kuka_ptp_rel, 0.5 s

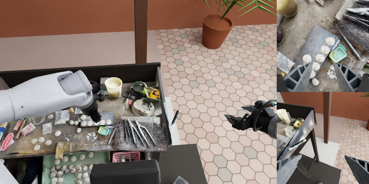R joints 12 35 -12 -119 67 34 31, 351 -404 200, 76 30 -58, 36 -93 -2, 82. L joints 156 48 -143 -100 -84 56 -14, 445 148 88, 17 -9 -98, -86 -50 -10, 39. Camera -37 -15 822, 64 -4 -77, -7 -100 -1

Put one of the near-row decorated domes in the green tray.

L: PTP_REL {A1 -0.01, A2 19.38, A3 6.70, A4 16.04, A5 -0.44, A6 -1.54, A7 -17.15}
L: GRIP(37.8)
